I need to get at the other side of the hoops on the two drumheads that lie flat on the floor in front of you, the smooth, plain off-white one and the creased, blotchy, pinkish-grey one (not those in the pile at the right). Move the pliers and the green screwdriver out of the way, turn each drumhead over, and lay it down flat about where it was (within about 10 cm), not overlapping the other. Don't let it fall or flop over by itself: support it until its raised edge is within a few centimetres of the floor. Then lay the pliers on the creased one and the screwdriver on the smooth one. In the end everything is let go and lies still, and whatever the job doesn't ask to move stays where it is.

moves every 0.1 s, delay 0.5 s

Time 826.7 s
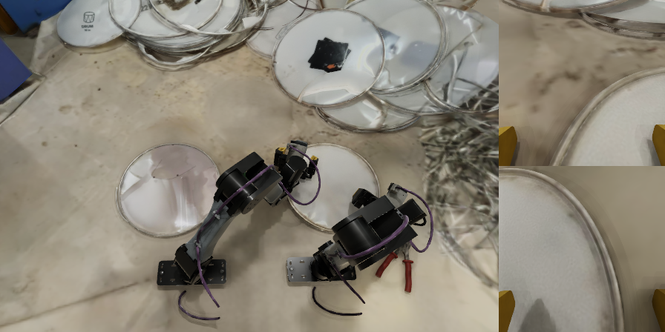C562 R605737341514569571585528455092 L547739388536538585593491465093

R497506497497502503500 L498520494494502502500
R497506497497502503500 L498520494494502502500
R497506497497502503500 L497520494494502502500
R492509500497501504500 L498517490495502501500
R488511503497501504500 L498514486496503500500
R483511504497501504500 L502513484496503500500
R480511503497501505500 L506513483496503499500
R480512500497502507500 L511513481495504499500
R480511498496502508500 L514512481495504499500
R481511496496502509500 L514512482495505499500
R480511495496501510500 L514513484495505499500
R479512494496501511500 L515513484495505499500
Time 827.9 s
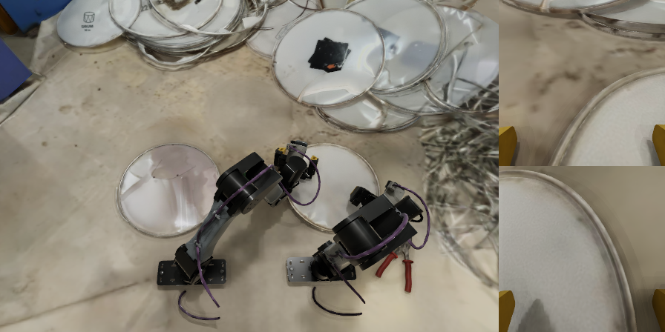C562 R603737343515568572586527457092 L547738388536538585593490465093

R477512494496500511500 L517512483495506499500
R473513495496499512500 L520512481495507498500
R470513495496498513500 L523512479495508498500
R469513495497498513500 L524511479495509498500
R466513496497497514500 L527511476494510497500
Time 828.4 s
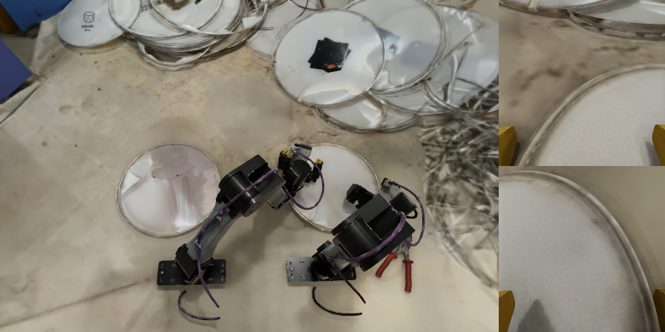C562 R601737345514567573586528457092 L551738385539537585592488463093

R464513497498496515500 L529511474494512496500
R463513498498495516500 L532510472494512496500
R461512498499494517500 L534510471494513495500
R459512499499494517500 L537510469493514495500
R457512499499493518500 L539509467493516494500
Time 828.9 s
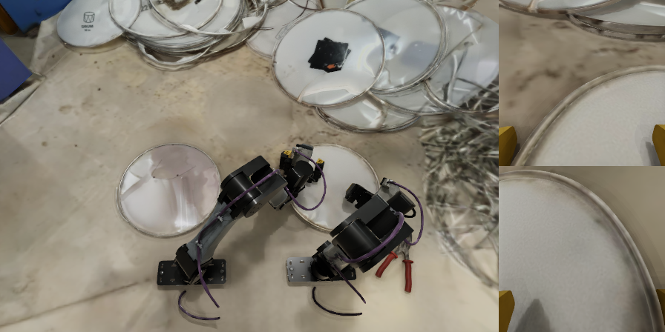C562 R601738345516568572586526456093 L552738385537536586593489465093

R456513499499492518500 L539509466493516494500
R456512500500492519500 L539509466493516494500
R457512500500492519500 L539510466493516494500
R457512500500492519500 L539509466493516494500
R457512499500491519500 L539509466493516494500
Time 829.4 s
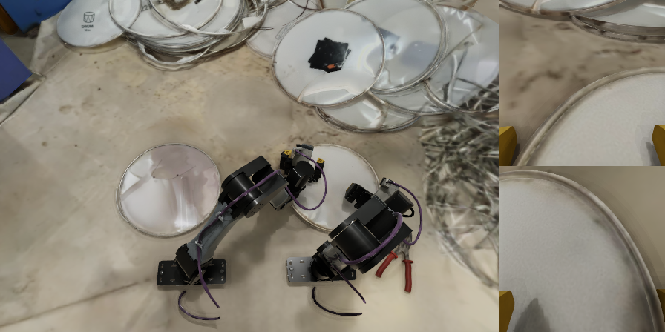C562 R601738345518568571585526454093 L552738385536535587593489466093

R457512499500491519500 L539509466493516494500
R456512500500491519500 L539509466493516494500
R457512500500491519500 L539509466493516494500
R457512499500491519500 L539509466493516494500
R457512500500491519500 L539509466493516494500
R456512500500491519500 L539508466493516494500
R456512499500491519500 L540505466489517494500
R457512500500491519500 L540502467484518493500
R456512500500491519500 L542496467478520493500
R456512500500491519500 L542489467472521493500
R456512500500491519500 L542487462472526492500
R456512500500491519500 L541485458474530492500
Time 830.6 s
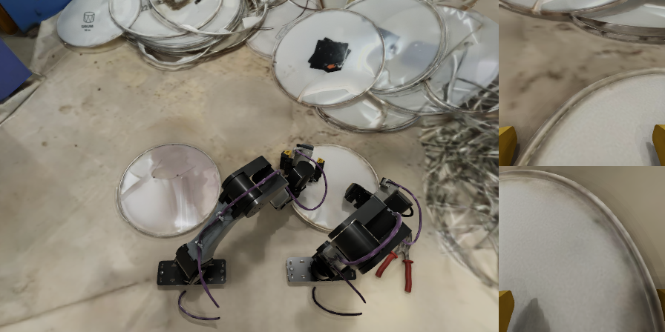C562 R601738345519568571585525453093 L552738386535535587594490467093

R456512500500491519500 L540483455477532492500
R456512500500491519500 L539482454479534493500
R456512500500491519500 L535483455479534495500
R456512500500491519500 L532483455478533497500
R456512500500491519500 L529484455477533498500
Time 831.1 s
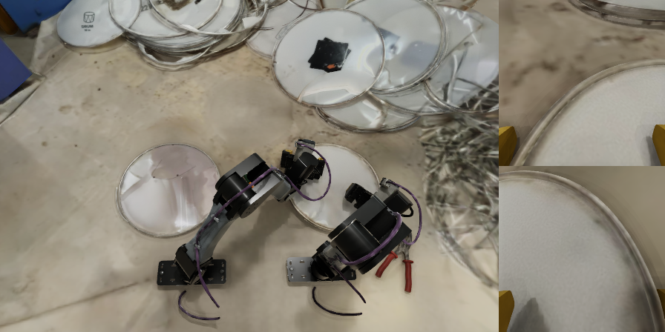C562 R601738345519568570585525453093 L553739385538552576592486463093

R456512500500491519500 L526484453476533499500
R459512499500491518500 L520482458476526492489
R463512498499492517500 L513480463475517485489
R466512497499492516500 L509478466475511479486
R469512496499493515500 L506477470475506476492
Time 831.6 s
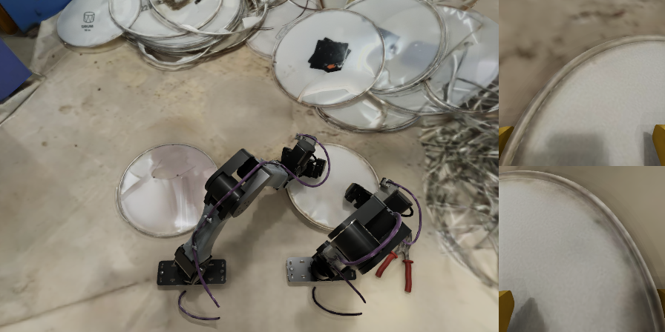C562 R601738345519568571584525453093 L554738383548567557585480452093

R471512496499493514500 L502478473475502474488
R475511495499494514500 L500478477477499474492
R478511494498495513500 L498479482478497474488
R481512494498496512500 L496480486479496474491
R481512494497497512500 L496480484480500473485
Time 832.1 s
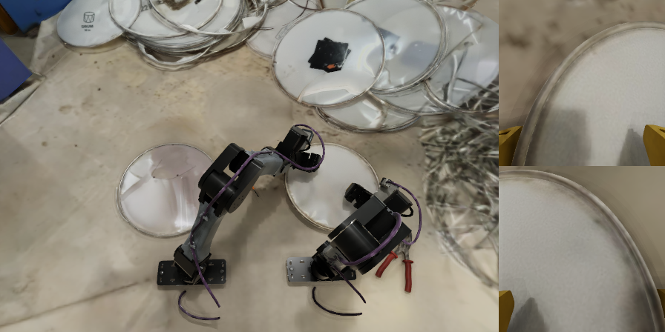C562 R601738345519568571585525453093 L552737383556572541580466452078

R481512494497497512500 L496479481482504473489
R481512495497497512500 L497479479483507472485
R481512495497497512500 L499478479485509471490
R481512495497497512500 L501476480487510470485
R481512495497497512500 L504474483490510469489
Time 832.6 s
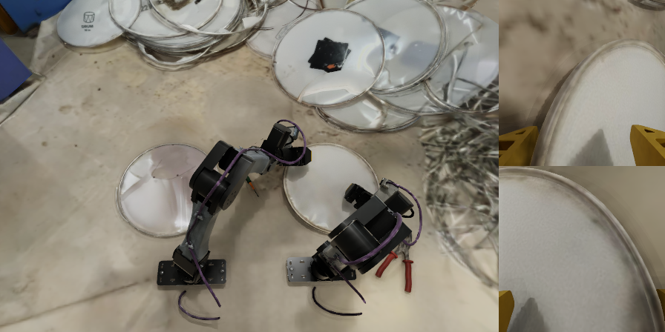C562 R600738345517568572585526455093 L547735383571562534570434472056

R481512495497498512500 L511471483495510475491
R481512495497498512500 L516465483500510481500
R482512494497498512500 L519464484503509487500
R482512494497498512500 L519465485505508490500
R489508494497499510500 L518467486506507492500
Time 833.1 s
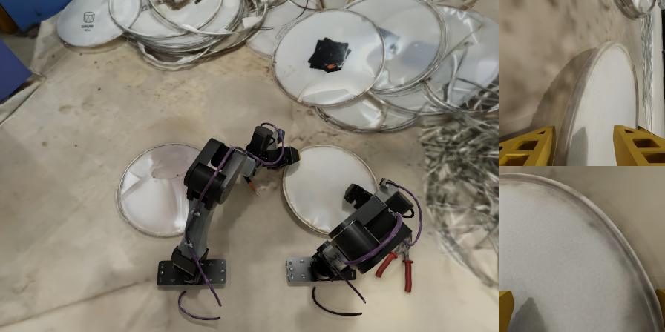C562 R600738345517567572586526456093 L543735379585547524551415488034

R494506494497499508500 L514466489507506492500
R496504494497499507500 L511466493507505492500
R500503495497500505500 L507469496508504492472
R502502495497501504500 L505471498509504492472
R504500495498501503500 L504475498510504493486
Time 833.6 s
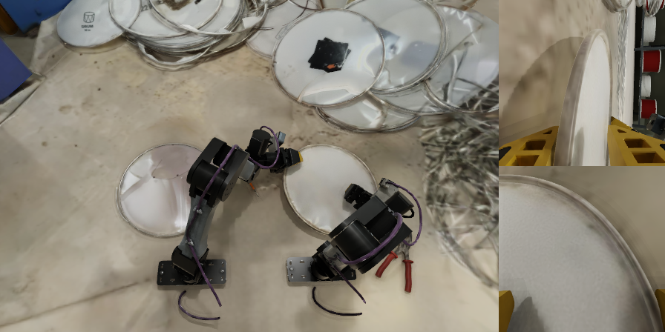C562 R600738345516567572586526456093 L547732375591537517538408494028

R506501495497501502500 L500489497508503498489
R508500495497501501500 L498492499508503499490
R510498496497501499500 L496493499508503500490
R510497497 L496493499508503500491
R508497498 L496493499508503500491
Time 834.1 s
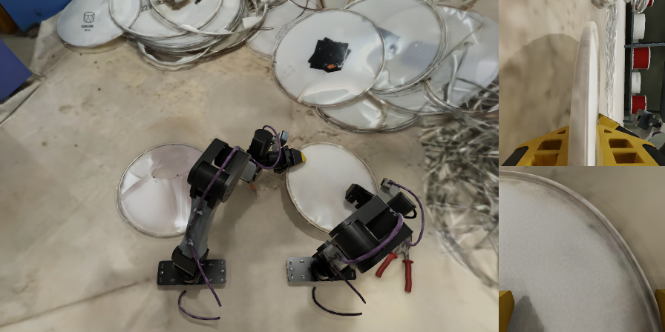C562 R600737345514567572585529457093 L549728374594531515533406494011

R508497498 L497493498508503500491
R508497498 L497493498508503500491
R508497498 L497493498508503500491
R508497498 L497493498508503500491
R508497499 L497493498508503500491
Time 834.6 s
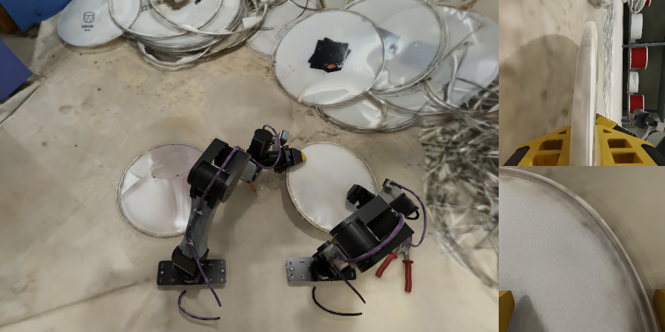C562 R601737344514568572585529456093 L549727374594530515532405494011

R507497499 L497493498508503500491
R505498500 L497494498508503500491
R504498500 L498495498508502500491
R504497501 L498498498506502500491
R504498500 L498498498505501501491
R504498500 L498499498505501501491
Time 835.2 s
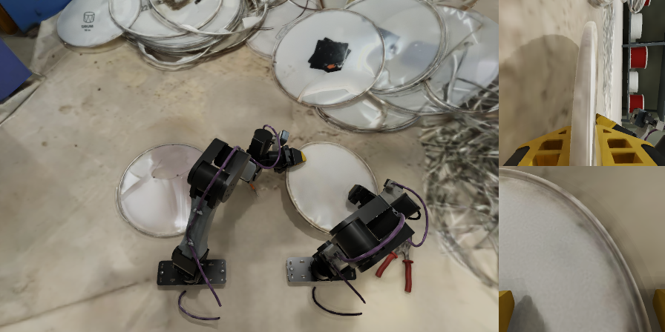C562 R602737344514569571585529455093 L549727374594530515531405493010

R504498500 L498499498505501501491
R504498500 L498499498505501501491
R504498501 L498499498505501501491
R504498501 L498499498505501501491
R503499500 L498500498504501501491
L499502499503501501491
L499503499
L499503499
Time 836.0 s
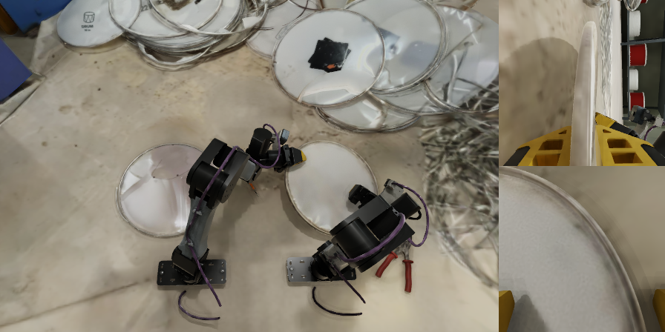C562 R603737344514569571585528455093 L549726374594529515531405490010

L499504499
R503485500 L499504499
R505470501 L499504499
R505471501 L499504499
R512468502500503499500 L499505499
R516474499497505502500 L499506500
R523470500497506502500 L499506500
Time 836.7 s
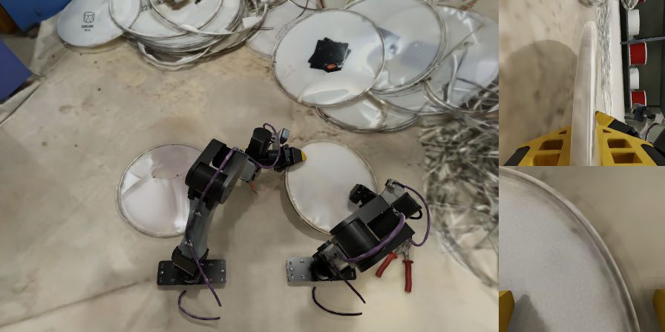C562 R603737344515569570585528455093 L549725374595529515531406488010

R537463500496509501500 L500482499507502501491
R545463499494511502500 L502458498514503501491
R551466495492513504500 L503438496519505501491
R551470491491514506500 L505427496522505500491
R542477487491514508500 L506435498521504500492
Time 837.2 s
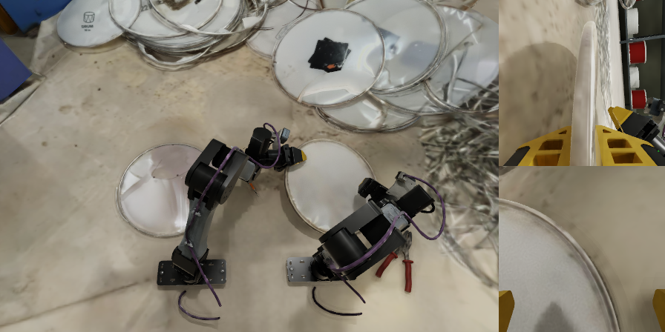C562 R609726345518570569584525452093 L549724374595528515530406486010

R535482486492513508500 L508441500518503499493
R530486486492512509500 L510441500515503498493
R517493490494509508500 L509452502510501497493
R519493488494510508500 L509450501510501496493
R522493486494511508500 L509446500511501495493
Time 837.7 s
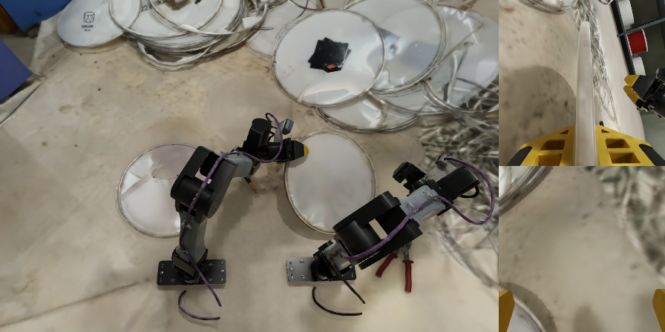C562 R634707346530574560577519439093 L548706372595527515531413461008

R532488483493512507500 L510438498513501494493
R522492487495510506500 L510444500510500494493
R507498491496507505500 L510439497513501493493
R495504496498504505500 L511434494517502493493
R495503499499503504500 L511429489521504492493
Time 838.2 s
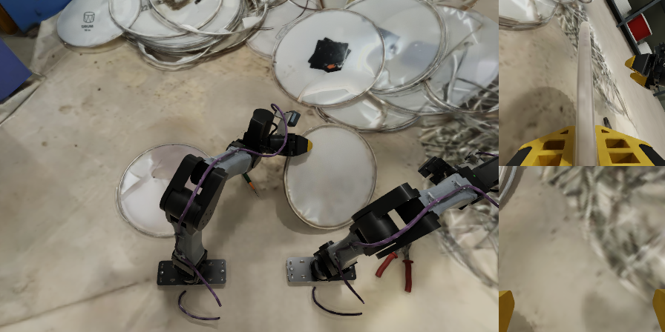C562 R644702344532580551569517430093 L549697370595528514531422446008

R498501501500502503500 L510425487524504492493
R499501502 L509428486524504491493
R500500502 L509433485524504492493
R500499502 L508439484524504492493
R500499503 L508442483524504492493
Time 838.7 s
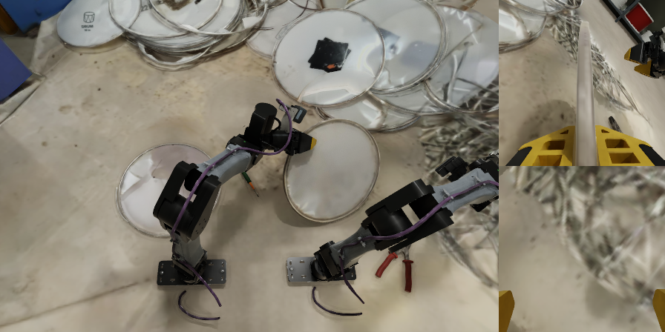C562 R652699340533584544563515424093 L550687368595527515529436429008

R501499503 L507444482525504492493
R501499503 L507446481525504492493
R501499503 L506452481525504492493
R501499503 L505457480525503492493
R501498503 L505463480525503493493
